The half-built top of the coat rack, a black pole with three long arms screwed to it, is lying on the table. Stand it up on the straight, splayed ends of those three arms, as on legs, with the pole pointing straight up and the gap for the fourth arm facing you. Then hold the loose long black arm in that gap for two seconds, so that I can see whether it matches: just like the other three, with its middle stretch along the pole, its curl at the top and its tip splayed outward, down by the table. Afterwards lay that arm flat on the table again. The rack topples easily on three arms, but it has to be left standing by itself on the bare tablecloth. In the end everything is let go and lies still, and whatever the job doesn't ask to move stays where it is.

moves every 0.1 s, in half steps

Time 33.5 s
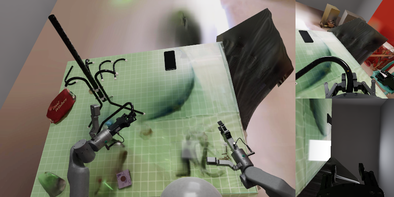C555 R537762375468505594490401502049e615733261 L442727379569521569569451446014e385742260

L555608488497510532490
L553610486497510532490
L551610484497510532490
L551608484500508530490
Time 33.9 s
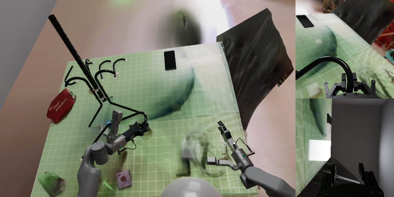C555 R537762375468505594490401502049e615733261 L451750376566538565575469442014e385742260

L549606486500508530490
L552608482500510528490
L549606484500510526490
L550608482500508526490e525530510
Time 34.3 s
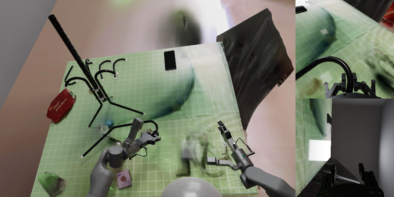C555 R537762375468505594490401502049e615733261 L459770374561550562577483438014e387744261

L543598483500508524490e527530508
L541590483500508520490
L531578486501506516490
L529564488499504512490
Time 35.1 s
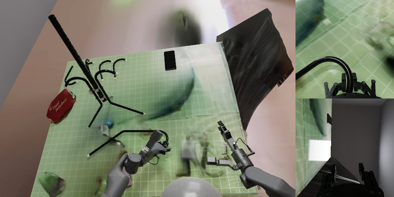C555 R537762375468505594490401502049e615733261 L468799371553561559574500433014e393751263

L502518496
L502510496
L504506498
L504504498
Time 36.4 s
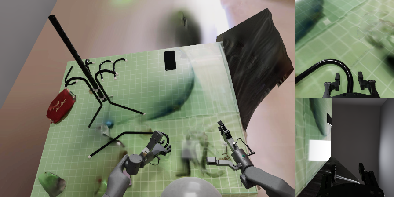C555 R537762375468505594490401502049e615733261 L469800370553560559575499433039e394751263

L493472491
L485452485
L476422478
L470404472
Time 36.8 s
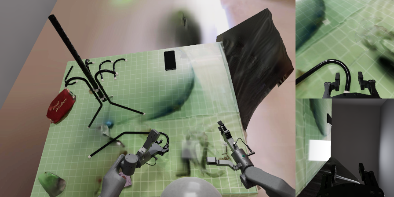C555 R537762375468505594490401502049e615733261 L466788366554560559575498434039e389747260

L470404474
L474416476
L479438480
L485454487
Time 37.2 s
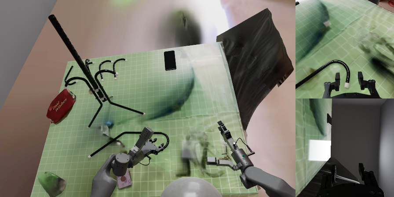C555 R537762375468505594490401502049e615733261 L461773362554560559575499434039e384741257

L492478493
L496494498
hold
hold
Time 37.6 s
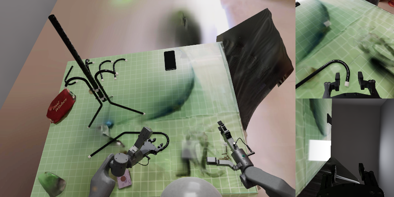C555 R537762375468505594490401502049e615733261 L461771361553560559575499434039e383740256

hold
hold
hold
hold
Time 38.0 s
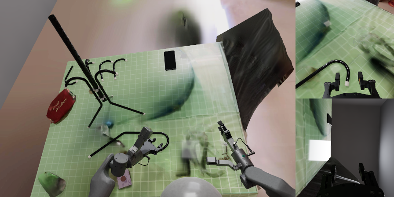C555 R537762375468505594490401502049e615733261 L461771361553560559575499434039e383740256

hold
hold
hold
hold
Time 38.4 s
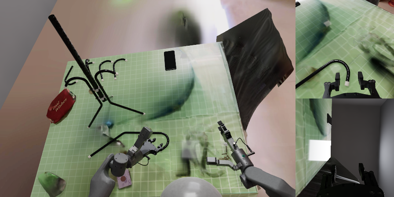C555 R537762375468505594490401502049e615733261 L461771361553560559575499434039e383740256

hold
hold
hold
hold
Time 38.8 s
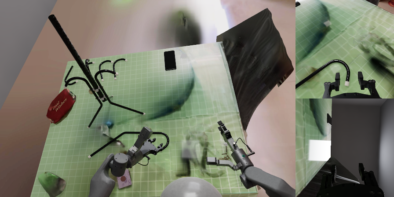C555 R537762375468505594490401502049e615733261 L461771361553560559575499434039e383740256

done
